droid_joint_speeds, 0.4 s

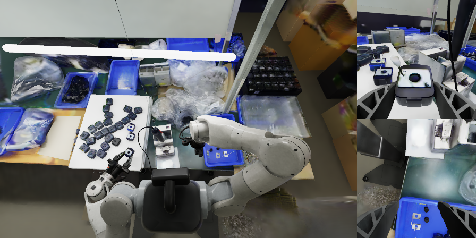R joints 74 -59 -62 -133 78 32 45, 251 -130 290, -4 5 -100, 99 14 -4, 55. L joints 143 -79 -130 -126 -27 6 -56, 265 270 183, 81 -53 -26, -53 -85 8, 44. Camera -21 -28 1197, 45 -1 -89, -5 -100 -1

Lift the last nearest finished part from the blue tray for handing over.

[0.00, 0.00, 0.00, 0.00, 0.00, 0.00, 0.00, 0.34, -0.50, 0.09, 0.31, 0.15, 0.58, 0.55, 0.57, 0.63]
